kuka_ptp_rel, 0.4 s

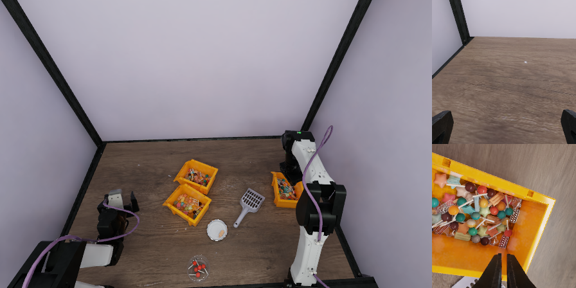R joints -6 120 113 -89 14 72, 368 -383 135, -14 -23 -96, -96 -20 19, 4. L joints -4 89 13 62 -16 -2, 361 331 97, 95 21 -23, 20 -98 -5, 87. Camera -55 -30 873, 66 -5 -75, -5 -100 1

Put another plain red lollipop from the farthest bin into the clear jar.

R: PTP_REL {A1 -1.18, A2 2.76, A3 -3.82, A4 1.96, A5 -0.34, A6 -0.40}
R: GRIP(16.2)
L: GRIP(87.6)
